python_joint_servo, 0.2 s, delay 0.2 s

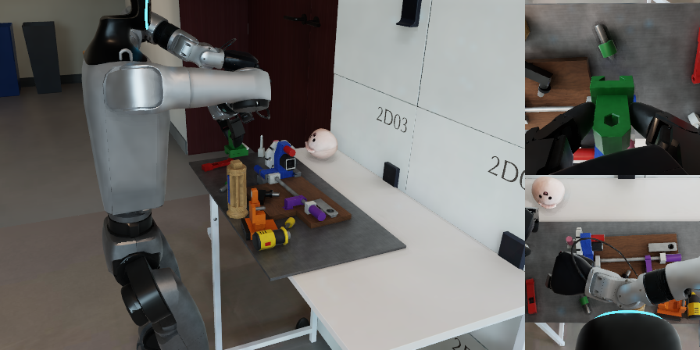R joints -89 -17 100 -8 -21 31 3, 254 120 122, 27 -2 -96, 0 100 -2, 26, tips -15 68 127, -16 104 125, -50 44 59. L joints -98 89 -110 -30 -20 41 15, 322 214 199, 16 -5 -99, 95 -25 16, 34, tips 10 61 124, 12 104 130, 46 41 54. Camera -90 -920 514, 34 85 -40, 93 -37 1
right.servo_j([-1.546, -0.302, 1.752, -0.140, -0.370, 0.544, 0.049])
right.gripper.move(0.026)
right.move_thumb(-0.015, 0.068, 0.127)
right.move_index(-0.016, 0.104, 0.125)
right.move_middle(-0.050, 0.044, 0.059)
left.servo_j([-1.712, 1.552, -1.914, -0.527, -0.356, 0.716, 0.267])
left.gripper.move(0.034)
left.move_thumb(0.010, 0.061, 0.124)
left.move_index(0.012, 0.104, 0.130)
left.move_middle(0.046, 0.041, 0.054)

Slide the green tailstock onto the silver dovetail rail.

right.servo_j([-1.554, -0.304, 1.733, -0.164, -0.363, 0.557, 0.057])
right.gripper.move(0.000)
right.move_middle(-0.050, 0.044, 0.058)
left.gripper.move(0.040)
left.move_thumb(0.010, 0.062, 0.124)
left.move_index(0.012, 0.103, 0.130)
